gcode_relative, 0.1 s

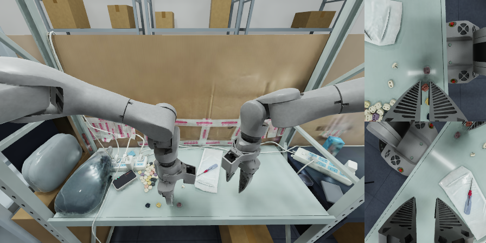R 406 -187 97, 0 0 -100, 83 56 0, 50. L 380 71 28, 1 0 -100, -100 7 -1, 17. Base. Camera 50 26 629, 84 0 -55, -1 -100 0

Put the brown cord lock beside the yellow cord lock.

T1 G91 G1 X0.0 Y0.0 Z0.0 A0.0 B0.0 C0.0 S50.4
T2 G91 G1 X0.4 Y-1.2 Z-1.5 A-0.1 B-0.2 C-0.1 S11.3
